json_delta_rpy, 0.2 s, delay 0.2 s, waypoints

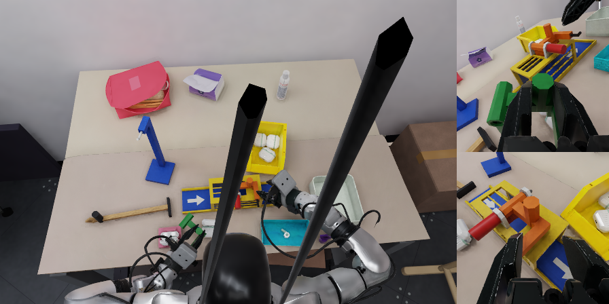R 325 -108 128, 58 60 -55, 71 -70 -3, 39. L 206 82 127, 80 -60 -8, -58 -74 -34, 18. Camera -49 21 1004, 49 -3 -87, -5 -100 1

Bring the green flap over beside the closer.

{"right": {"position": {"x": 3.3, "y": 13.2, "z": 1.1}, "rotation": {"roll": 0.6, "pitch": -1.5, "yaw": 1.1}}, "left": {"position": {"x": -22.7, "y": -55.9, "z": -2.2}, "rotation": {"roll": -0.8, "pitch": -2.0, "yaw": -6.2}, "grip": 0.04}}
